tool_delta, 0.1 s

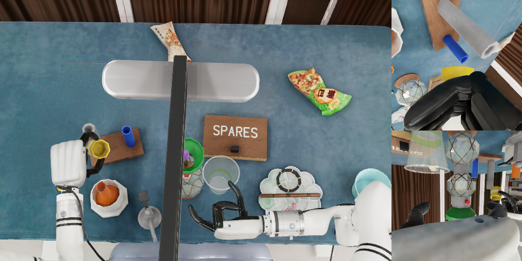R 38 1028 303, -49 26 83, -86 1 -51, 99, tips -2 74 140, -10 163 144, -18 70 92, -34 75 80, -51 77 69. L -238 1025 416, 51 65 56, -22 -53 82, 43, tips 0 94 124, 16 132 147, 20 69 88, 37 74 78, 53 77 69. Camera 1209, 0 91 42, 100 0 0

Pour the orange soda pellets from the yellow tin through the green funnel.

R500500500500500500504t500500500i500500500 L538494494499500490485t500500500i500500500
